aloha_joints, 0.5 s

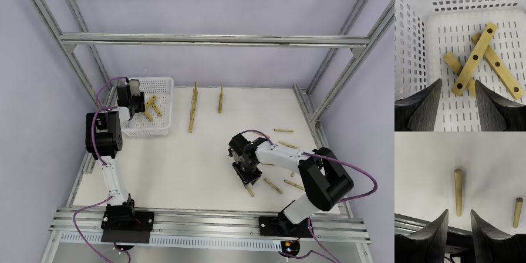R joints 37 90 48 -48 0 7, 163 -176 35, 0 1 -100, 50 -86 -1, 28. L joints 7 122 78 11 8 4, 561 361 67, 84 -2 -54, -2 -100 0, 44. Camera -181 15 928, 56 3 -83, 4 -100 -1
[0.124, 2.121, 1.367, 0.186, 0.136, 0.073, 0.53, 0.650, 1.564, 0.836, -0.832, 0.004, 0.126, 0.33]

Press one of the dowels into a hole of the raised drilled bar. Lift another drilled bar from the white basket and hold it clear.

[0.124, 2.171, 1.330, 0.257, 0.134, 0.054, 0.53, 0.652, 1.616, 0.781, -0.758, 0.005, 0.130, 0.33]
